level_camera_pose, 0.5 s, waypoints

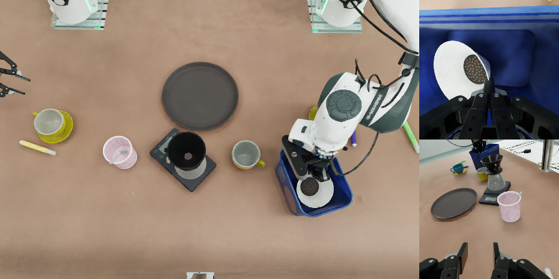R -542 807 438, 83 54 -16, -33 23 -92, 38. L 302 923 212, 8 98 -17, -28 18 94, 2. Camera 1038, 0 95 32, 100 0 0
R364702360583554484467523408038 L576731303508598483472518594002

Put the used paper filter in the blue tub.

R364702360583553484467523408038 L574731303505599484472517595000
